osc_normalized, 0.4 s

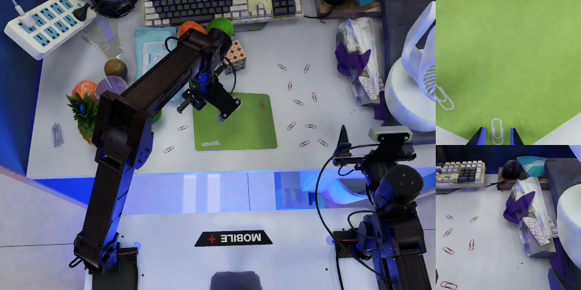R 238 -300 121, 97 0 -24, 0 -100 -2, 88. L 381 58 14, -1 1 -100, -70 71 2, 21. Camera -31 36 871, 32 -1 -95, -6 -100 -1

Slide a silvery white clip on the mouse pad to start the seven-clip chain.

[0.000, 0.000, 0.000, 0.000, 0.000, 0.000, -1.00, 0.005, -0.002, -0.006, -0.010, -0.006, -0.015, 1.00]
